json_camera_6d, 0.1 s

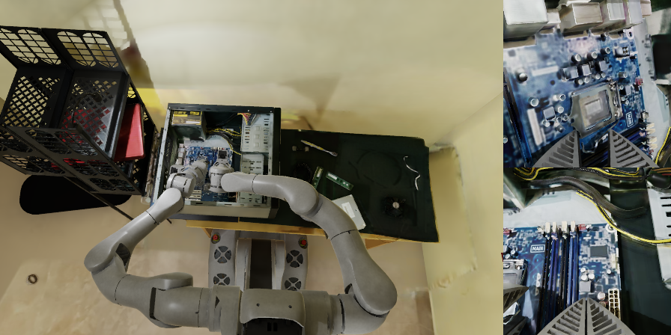R -131 5 1428, -6 -10 99, 99 7 7, 0. L -204 -4 1423, 13 -19 97, 22 -95 -22, 28. Camera 1377, 2 -35 -94
{"right": {"position": [-0.131, 0.005, 1.428], "rotation": [0.080, -0.992, -0.098, 0.995, 0.073, 0.068], "gripper": 0.000}, "left": {"position": [-0.204, -0.004, 1.423], "rotation": [-0.966, -0.244, 0.082, 0.221, -0.950, -0.219], "gripper": 0.028}}

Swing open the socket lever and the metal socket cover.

{"right": {"position": [-0.132, 0.007, 1.428], "rotation": [0.079, -0.992, -0.096, 0.995, 0.072, 0.071], "gripper": 0.000}, "left": {"position": [-0.206, -0.005, 1.423], "rotation": [-0.966, -0.248, 0.080, 0.225, -0.949, -0.219], "gripper": 0.028}}
